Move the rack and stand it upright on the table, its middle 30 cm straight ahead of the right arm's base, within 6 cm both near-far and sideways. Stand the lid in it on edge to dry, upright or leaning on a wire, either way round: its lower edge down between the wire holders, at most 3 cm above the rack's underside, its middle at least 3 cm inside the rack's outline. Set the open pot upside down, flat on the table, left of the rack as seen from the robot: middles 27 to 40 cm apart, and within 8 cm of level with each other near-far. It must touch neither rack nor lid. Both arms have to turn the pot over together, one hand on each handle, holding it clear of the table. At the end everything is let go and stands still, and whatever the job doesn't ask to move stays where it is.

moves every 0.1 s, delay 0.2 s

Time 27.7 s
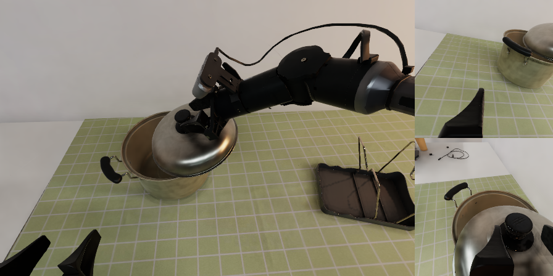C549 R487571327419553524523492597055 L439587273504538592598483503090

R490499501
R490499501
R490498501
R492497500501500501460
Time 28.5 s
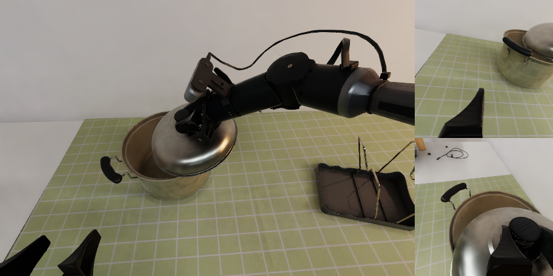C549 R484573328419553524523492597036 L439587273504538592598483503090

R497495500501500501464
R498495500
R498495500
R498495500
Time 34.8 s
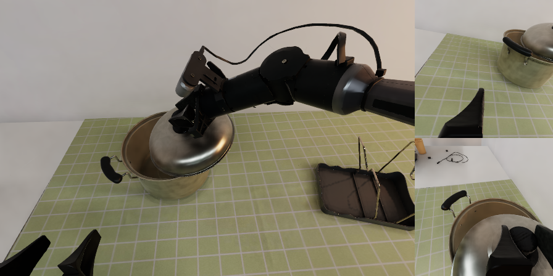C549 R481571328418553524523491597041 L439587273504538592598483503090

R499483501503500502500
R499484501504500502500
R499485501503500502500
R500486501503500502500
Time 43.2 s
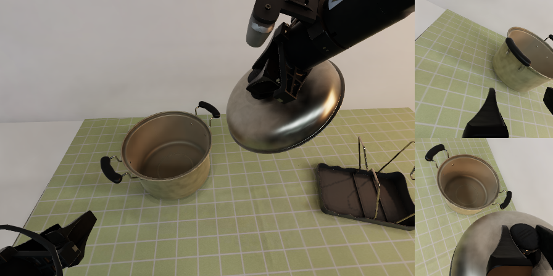C549 R520547323454576546532466589036 L442583278507552585591461516064

R547509492501509484490 L504498511493499486495
R539508494501507487490 L504498509495500488500
R540508494501508487490 L507497510496502488490
R543509494501508486490 L508498511496502487490
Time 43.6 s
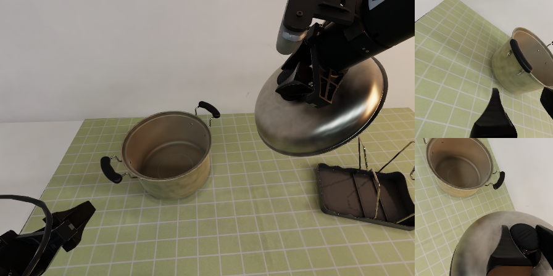C549 R532546321467580551534460585036 L441582281510557581583451525056

R548510493501509485490 L506498513495501485495
R540509495501507487490 L505498511497501488500
R540509494501508487490 L505498511498502488500
R542510493501508486490 L504498512498502486500
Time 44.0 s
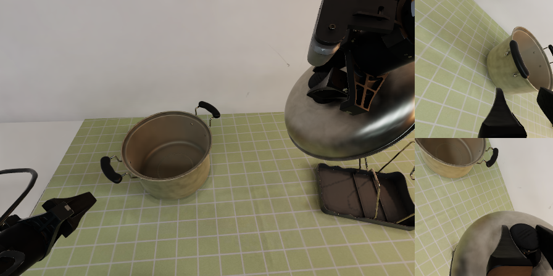C549 R544546318480581555535454581036 L442582285518560578576441528046

R549511492501510484490 L503498514497502484500
R540510494500508486490 L505497511498502487500
R541510493500508486490 L504498511499502487500
R543511492500509486490 L503498512500502486500
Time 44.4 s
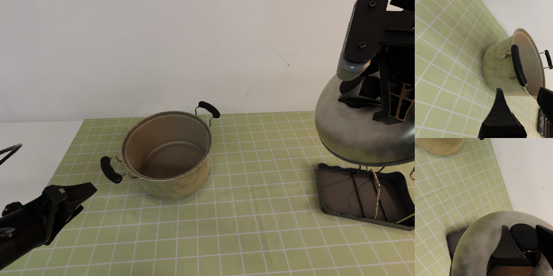C549 R556547316494581558535447578036 L442582289526560576567432531046

R549513491501510484490 L502498514500503484500
R540511493500508486490 L503497511501503488500
R540512493500508486490 L503497510502503487500
R540513493500508487490 L502497510502503487500
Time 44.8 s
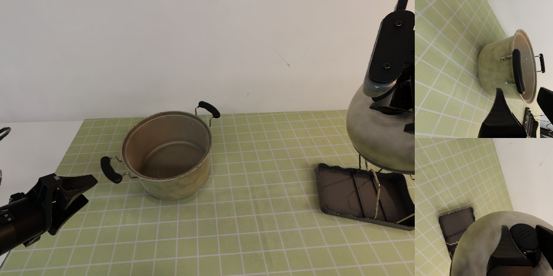C549 R568549313508580560534442574036 L441583293534558574556424533046

R540514492500508487490 L502497510502503487500
R535511495500507488490 L502496510502502488500
R526508498500505490490 L502496507502502491500
R522508499500504491490 L502495505503502493500
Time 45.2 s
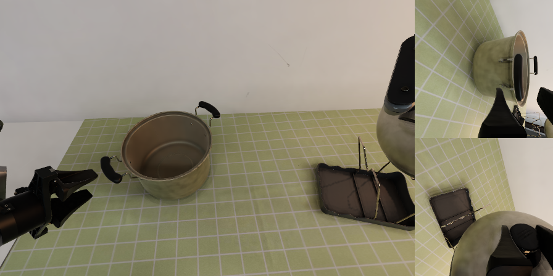C549 R579552310521578559533438571036 L440584296542554573546418533046

R519508498500504492490 L503495504503502494500
R518508498500504493490 L503496504503502494500
R516507499500503493490 L503496504503502494500
R515506499499503493490 L503495504503502494500
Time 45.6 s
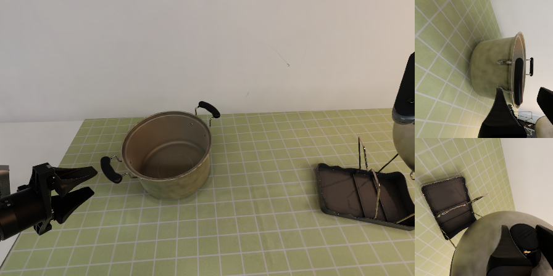C549 R585554308528576558532436570036 L440584298546550573540415533046

R514506500499503494490 L503495503503502495500
R515506499499503494490 L503495503503501495500
R515507499499503494490 L502495503503501496500
R512505500499502494490 L503494502503501496500
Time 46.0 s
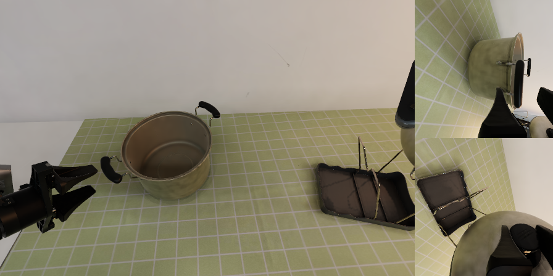C549 R588555308531576557531435569036 L440585299549548573537413533046

R508504501500501495490 L503494501503502497500
R506503501500501496490 L504494501503502498500
R506503501500501496490 L504494501503502498500
R506503501499501496490 L504495500502501498500
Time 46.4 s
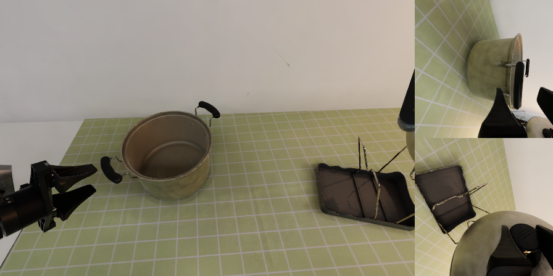C549 R589555307533575557531434569036 L440585300549547573535412533046

R506504501499501496490 L503495500
R504503501499501497490 L502497500
R503503501 L501498500
R501503501
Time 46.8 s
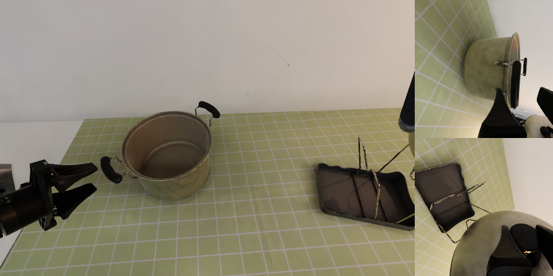C549 R590555307535574557530433568036 L440584300551545573534411531046

R500503500
R500503500
R500503500
hold
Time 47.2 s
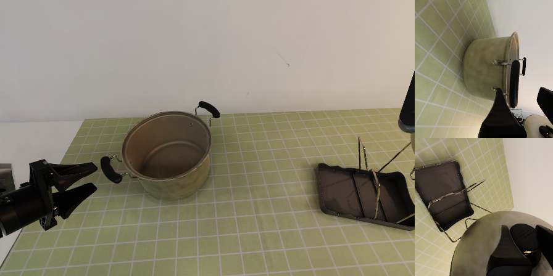C549 R591556307536574557530433568036 L441583300551545573534411531046

hold
hold
hold
R500511499499499500490 L505502504501500501490
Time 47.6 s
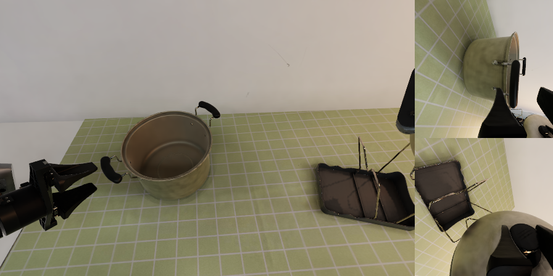C549 R591556308536574556530433568036 L441583300551545573534411531046

R500523499497499501490 L510505507501499501490
R500535500495499502490 L513509510501499501494
R499540501494499503490 L512513511499498502500
R498538502494499503490 L509513510499498502500
R497539501494498504490 L507514509498498502500
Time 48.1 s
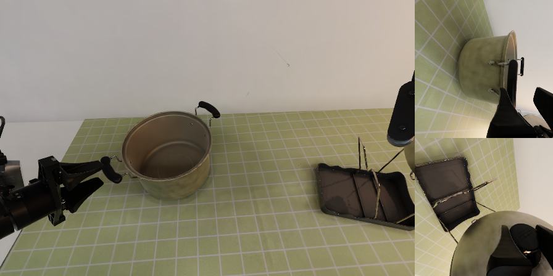C549 R592566307536577552529437572036 L444583303551543575533410529037

R498540501494499504490 L506515509497499502500
R498535501495499504490 L505514507497499501500
R498531501495499503490 L503512506
R498526501496499503490 L501510505
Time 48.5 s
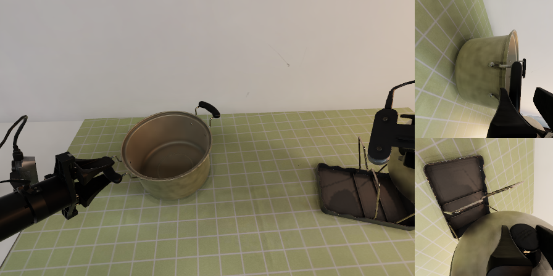C549 R592577307534581547529443577036 L447585305550543575533410530037

R498521501497500503490 L500509504498501502500
R498518501498500503490 L499508502498501502463
R498516501498500503490 L499507502498501502463
R498514500 L499507501499501502478
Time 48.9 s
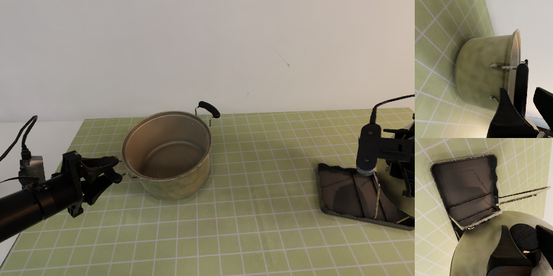C549 R591586307532584544528448580036 L448587307550544575532410531030

R499509500 L500507500499501502485
R499508500 L500507500499500502485
R499508500499501501490 L500506500498500502485
R499509500 L499506499
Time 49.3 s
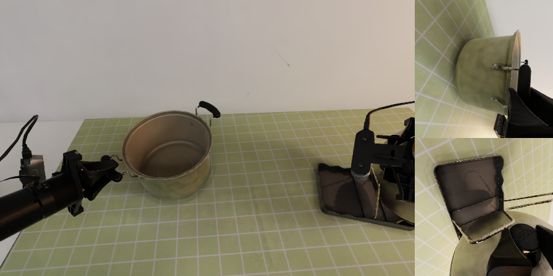C549 R591590307531585542529449581036 L448587307550544575533410530016

R500506500 L499506499
R500506500 L499505499
R500506501499500501490 L499505499
R500505501 L500504498
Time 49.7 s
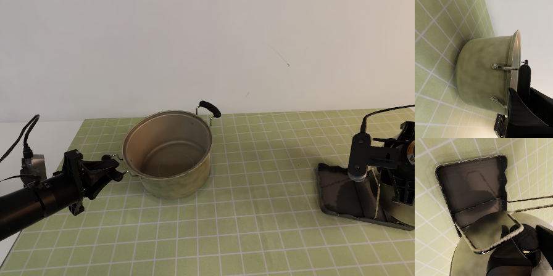C549 R591592307531586541529450582036 L448587308550544575533410530016

R499504500 L500504498
R498502500500500501520 L499504498
R498501500500500501520 L499503499
R498501500500500501518 L499503499
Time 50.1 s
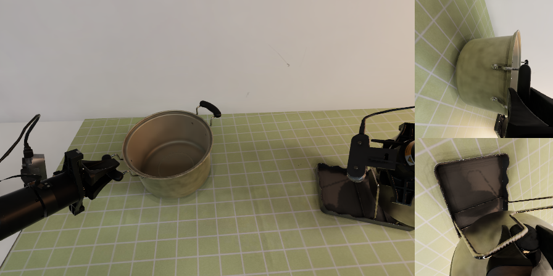C549 R592593307531586540530451582037 L448587308550544575533411530016

R498501500 L499503499
R498501499 L499503499
R499502499 L499503499
R500502498 L499503499
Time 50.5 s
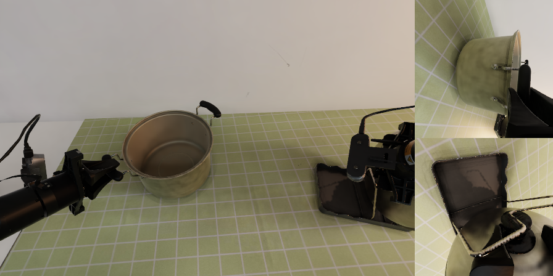C549 R591593307531586541529450582055 L448587308550544575533411530016

R500501498 L499502499
L499502499
L500502499
L500502499
L500502499
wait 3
R496489494 L502501502500504500490
R492478488 L505501505501508500490
R489467484500501501500 L508499508501513500490
R487458484501501502500 L512497510502516499490
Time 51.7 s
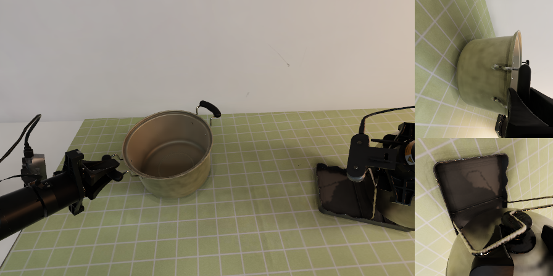C549 R591592306530587540530451582055 L448587308550545574534411530016

R487457486502501503500 L514497509502518499490
R485463490500505509500 L519497510502521499490
R482469495499508515500 L523497511501524498490
R480477500498510519500 L525498509500524498490
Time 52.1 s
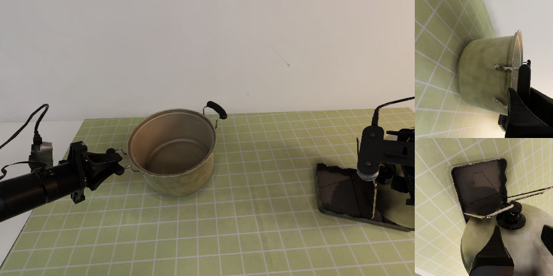C549 R586580300528588538534454582055 L448587313559545567540412525017

R480483502498511521500 L525499506500522498490
R481488506497511521500 L520499500500516497490
R481493508496511521500 L516499495500511497490
R481497511495511521495 L513499492500508497490
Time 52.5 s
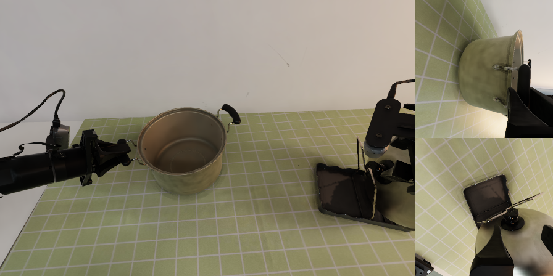C549 R579575300511594533554466577055 L452588319569546556544412518017

R480498512495510521495 L513499492499508497490
R480499513495510521494 L513499492499508497490
R480500514495510521500 L513499492500507497490
R480501516495510521500 L513499492500507497490
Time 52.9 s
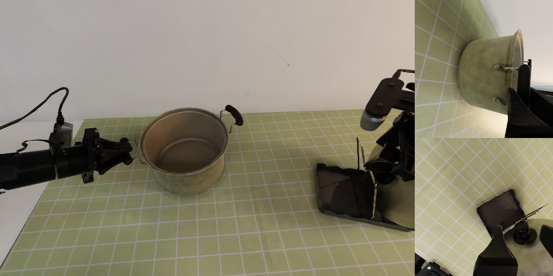C549 R572575303492596527569486571050 L452588319570546555544412517017

R480501517495510522500 L513499492500507497490
R480500517495509522500 L512499492500507497490
R481500518495509522500 L512499492500507497490
R481501519495509522500 L513499492500507497490
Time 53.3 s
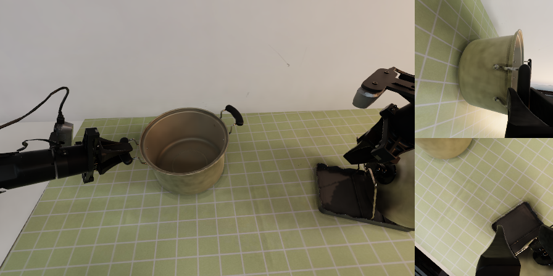C549 R567576306474594523577506563048 L452588319570546555544412517017

R481501519495509521500 L513499492500507497490
R481501520495509521500 L512499492500507497490
R481500521495509521500 L513499492500507497490
R481500522495509522500 L513499492500507497490
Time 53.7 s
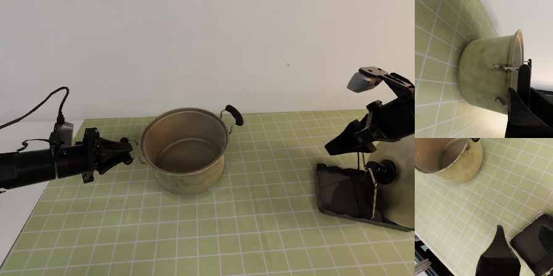C549 R560578311454587520580530553048 L452588319570546555544412517017

R481500523495509522500 L512499492500507497490
R482500523495509522500 L513499492500507497490
R482501523495510521500 L513499492500507497490
R482501523495510521500 L512499492500507497490
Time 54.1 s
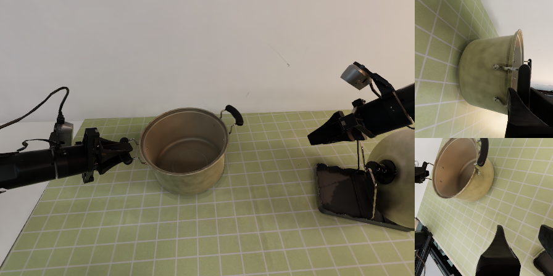C549 R553579317437575519575553541048 L452588319570546555544412517017

R482502522494510521500 L513499492500507497490
R482504521493510521500 L513499492500507497490
R481504521493509522500 L512499492500507497490
R480504521493509522500 L512499492500507497490
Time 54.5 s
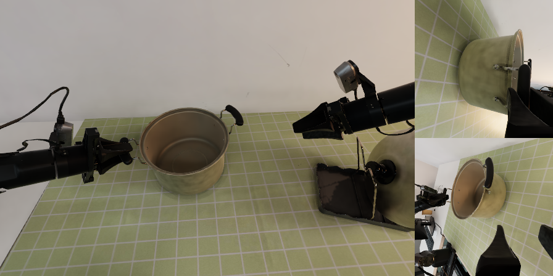C549 R546580324422557523562574526048 L452588319570546555544412517017

R477503520493508522500 L513499492500507497490
R475503518493507520500 L513499492500507497490
R474503515494504518500 L512499492500507497490
R476502511495503515500 L513499492500507497490
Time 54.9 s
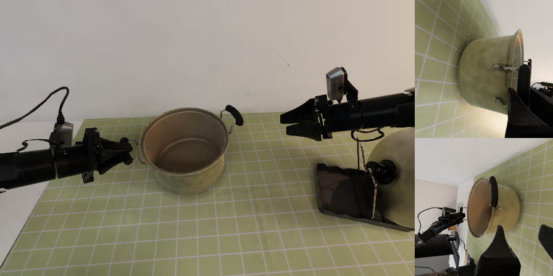C549 R541582331414542528547587513048 L452588319570546555544412517017

R484500507498501510500 L512499492500507497490
R486498504500499506500 L512499492500507497490
R486498502501497504500 L512499492500507497490
R486498502502496503500 L513499492500507497490
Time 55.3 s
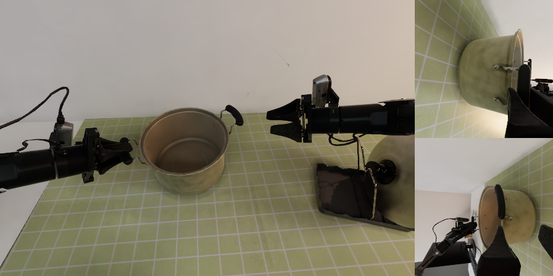C549 R535584335410532531535594505048 L452588319570546555544412517017

R487497502502496502500 L513499492500507497490
R488497502502497502500 L513499492500507497490
R489497502502497502500 L512499492500507497490
R489497502502497502500 L512499492500507497490
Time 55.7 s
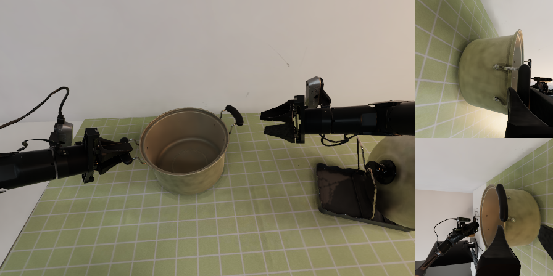C549 R532585335409530529532594505048 L452588319570546555544412517017

R491497502502497502500 L513499492500507497490
R493496502502498502500 L512499492500507497490
R495496501502498502500 L512499492500507497490
R497495500503498501500 L512499492500507497490
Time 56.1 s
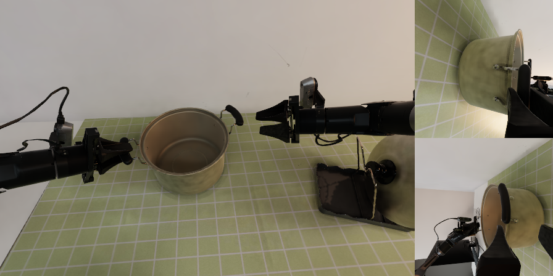C549 R529585336408529528531595505048 L452588319570546555544412517017

R497495500503498501500 L513499492500507497490
R497495500503498501500 L512499492500507497490
R497495500502498501500 L513499492500507497490
R498496500 L513499492500507497490
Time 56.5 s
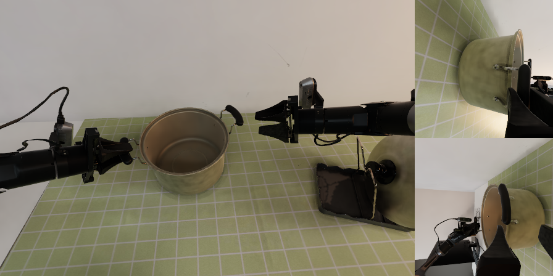C549 R529585336408528528531595505048 L452588319570546555544412517017

R498498500 L512499492500507497490
L512499492500507497490
L513499492500507497490
L513499492500507497490
